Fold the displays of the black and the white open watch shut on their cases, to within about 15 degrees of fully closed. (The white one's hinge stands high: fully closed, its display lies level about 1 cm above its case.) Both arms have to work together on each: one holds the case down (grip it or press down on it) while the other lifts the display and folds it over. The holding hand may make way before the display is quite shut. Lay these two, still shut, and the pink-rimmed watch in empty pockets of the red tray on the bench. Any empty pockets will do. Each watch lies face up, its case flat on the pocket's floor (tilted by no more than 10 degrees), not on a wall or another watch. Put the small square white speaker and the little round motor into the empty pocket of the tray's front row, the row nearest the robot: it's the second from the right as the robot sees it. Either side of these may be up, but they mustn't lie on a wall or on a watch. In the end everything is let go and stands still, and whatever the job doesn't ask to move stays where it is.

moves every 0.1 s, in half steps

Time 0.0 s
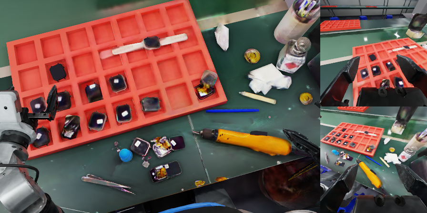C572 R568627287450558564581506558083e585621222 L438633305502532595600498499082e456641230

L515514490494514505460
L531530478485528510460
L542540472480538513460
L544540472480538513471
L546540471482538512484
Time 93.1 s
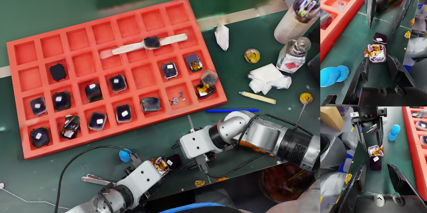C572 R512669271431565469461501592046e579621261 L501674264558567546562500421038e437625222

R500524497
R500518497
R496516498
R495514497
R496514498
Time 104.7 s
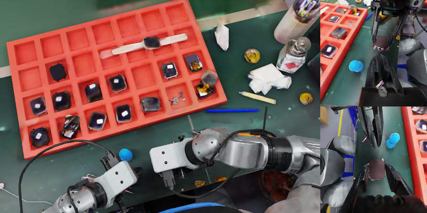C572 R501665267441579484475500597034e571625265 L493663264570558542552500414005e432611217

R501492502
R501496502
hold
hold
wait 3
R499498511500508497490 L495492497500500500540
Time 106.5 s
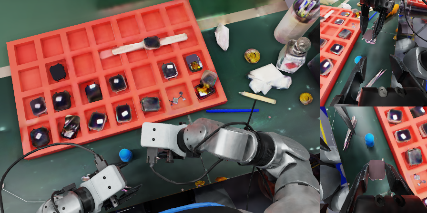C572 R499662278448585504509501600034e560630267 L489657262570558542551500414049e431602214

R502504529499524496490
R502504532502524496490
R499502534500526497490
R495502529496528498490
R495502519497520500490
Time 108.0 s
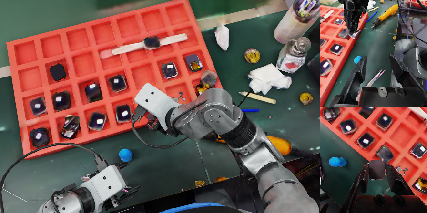C572 R497662297459586530559500581034e549632268 L489657262570558542551500414049e431602214

R492498532500526500490e489490512
R499500524499520498490e502484516
R492500519497520500490
R486500521497522502490
R491500530498528501490
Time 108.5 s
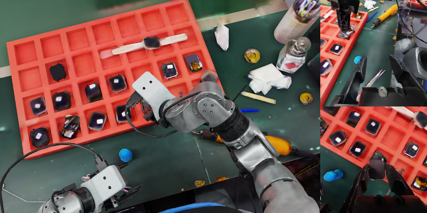C572 R496662304465586537572500569034e547631270 L489657262570558542551500414049e431602214

R494500525500522500490e494488512
R493500526502522499490e496486514
R491500527500522500490
R488500527498526501490
R492500522500520500490
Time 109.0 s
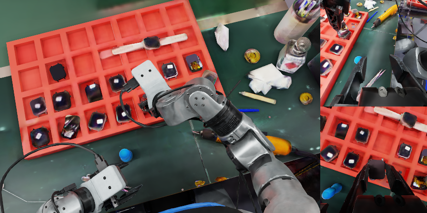C572 R495662310472586542583500555034e544629272 L489657262570558542551500414049e431602214

R494498525500522500490
R495496532502526499490
R494496538502528499490
R496498531502522499490
R499498531503522498490
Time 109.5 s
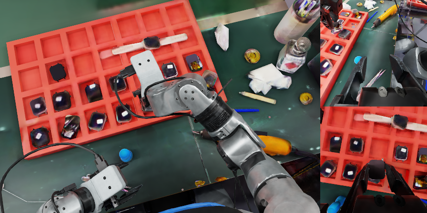C572 R494662315479587545592501540034e540627273 L489657262570558542551500414049e431602214

R496496531503524498490
R495496535503528498490
R497498528503522498490
R498498530504522499490
R496496531506522498490
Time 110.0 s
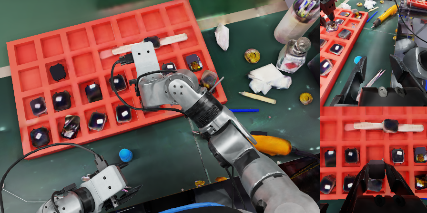C572 R494662321488587549597500523034e535625274 L489657262570558542551500414049e431602214

R493496533507524499490
R495496529509522498490
R498496520506514498490
R498496520509510498490
R495496522509510498490
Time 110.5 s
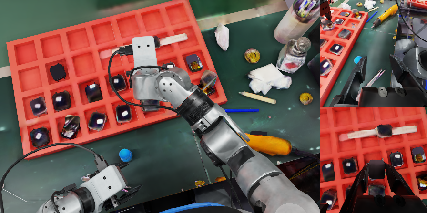C572 R494663326495585552600500510034e531623275 L489657262570558542551500414049e431602214

R493494523509512498490
R494494518509508498490
R497496512508504497490
R495494509508500497490
R495498507508498497490
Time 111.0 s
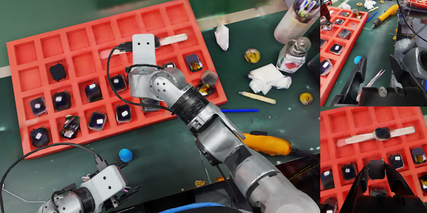C572 R493664328498584554600499504034e529621275 L489657262570558542551500414049e431602214

R495500507509498498490
R494502505509498498490
R495504504508498497490
R494504502508496497490
R497506502508496497490
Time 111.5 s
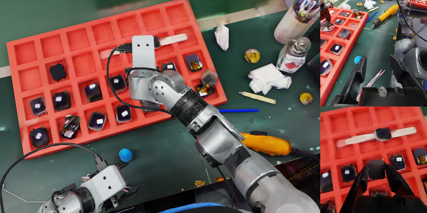C572 R493665329498583556600500504034e529622274 L489657262570558542551500414049e431602214

R496502501506498498490
R494502502506498498490
R494502502508498497490
R497506502508498497490
R498506501508498497490
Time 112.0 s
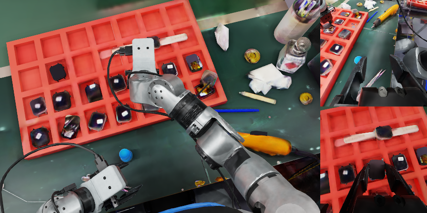C572 R493667328498582558600500504034e529623274 L489657262570558542551500414049e431602214

R497506502508496497490
R494504502508496497490
R494502502508496497490
R496502501506498498490
R497500502506498498490
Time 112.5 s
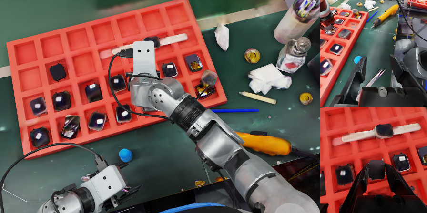C572 R493669329498581559600500504034e529624273 L489657262570558542551500414049e431602214

R497498502505498496514
R496498501505496496509
R496498501505496496505
R494496502505496496500
R496496501
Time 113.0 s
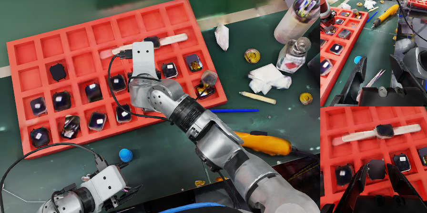C572 R493669329498580560600499505043e529624273 L489657262570558542551500414049e431602214

R497496500
R498496501
R498496501
hold
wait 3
R501488502
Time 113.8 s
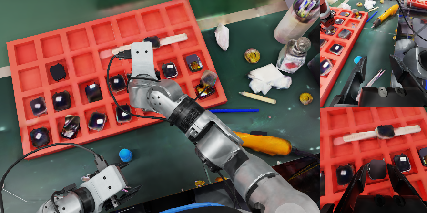C572 R493668329498579561600498506043e529624273 L489657262570558542551500414049e431602214

R501476502
R499468498
R498470497
R502472493
R509472493
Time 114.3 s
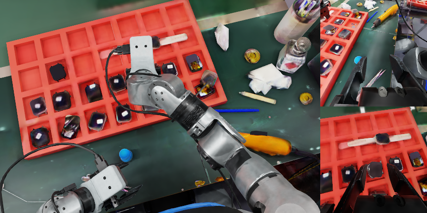C572 R493662329499579562600497506043e530624274 L489657262570558542551500414049e431602214

R516476488501500504500
R519484482502500503500
R519482479505500503500
R515482483505500503500
R518484484
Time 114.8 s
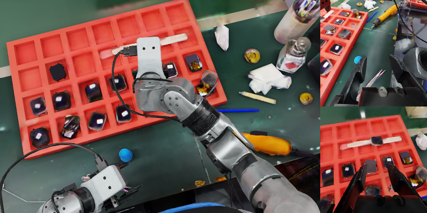C572 R497657326498575566600497505043e535628272 L489657262570558542551500414049e431602214

R520486484502500503500
R522486480
R522486480502500503500
R522486480
R524486481501500502500
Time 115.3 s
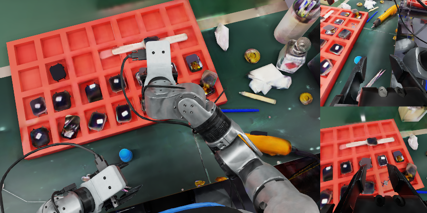C572 R502652323498573569600498505043e539631269 L489657262570558542551500414049e431602214

R524486481501500502500e507520479
R517492486e499516480
R512498493
R510504500
R505508496
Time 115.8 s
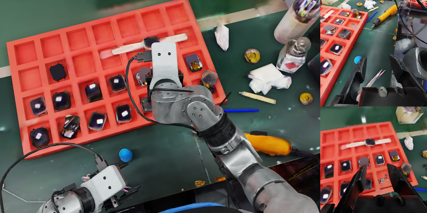C572 R504650321497572570600498506043e540633267 L489657262570558542551500414049e431602214

R505510496
R503510495
R502506496
hold
hold
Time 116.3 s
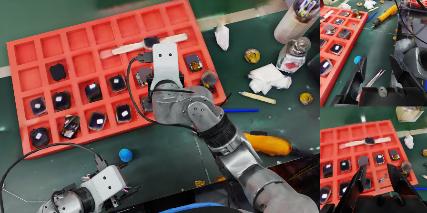C572 R505651321497572569600498505043e540633267 L489657262570558542551500414049e431602214

hold
hold
hold
hold
hold
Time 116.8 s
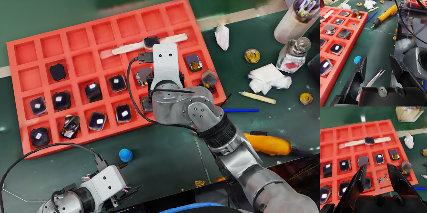C572 R505651321498573569600498505043e540633267 L489657262570558542551500414049e431602214

hold
hold
hold
hold
hold
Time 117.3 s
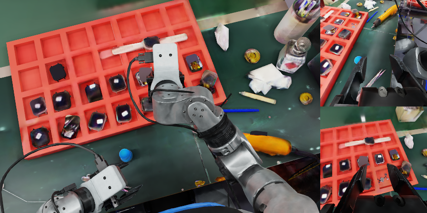C572 R505651321498573569600498505043e540633267 L489657262570558542551500414049e431602214

done
